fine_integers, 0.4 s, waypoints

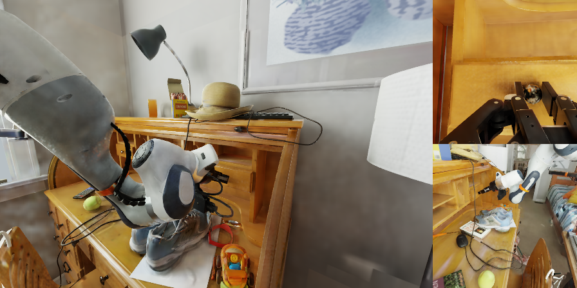R 759 -294 195, 88 -2 -48, 2 100 0, 27. Camera 311 -596 437, 78 59 -19, 61 -80 1
75942,-29391,19483,184,20663,-138,2666

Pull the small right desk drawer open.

74644,-29428,19479,182,20643,-112,7
